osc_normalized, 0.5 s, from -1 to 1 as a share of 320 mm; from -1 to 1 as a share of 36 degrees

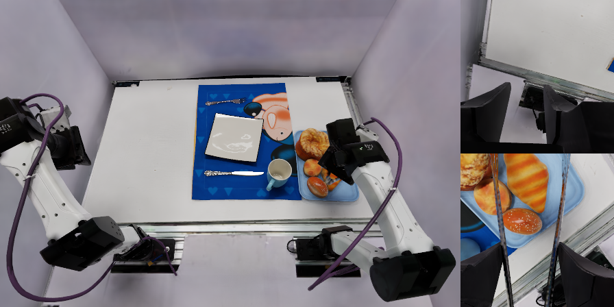R 216 -326 175, 36 -38 -85, -66 -75 5, 62. L 198 435 288, 40 11 -91, 27 -96 0, 39. Camera -110 -1 898, 48 2 -88, 0 -100 -2

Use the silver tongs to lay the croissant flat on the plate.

[-0.002, -0.002, -0.002, 0.000, 0.000, 0.000, -0.47, 0.000, 0.000, -0.001, 0.000, 0.000, 0.000, 0.06]
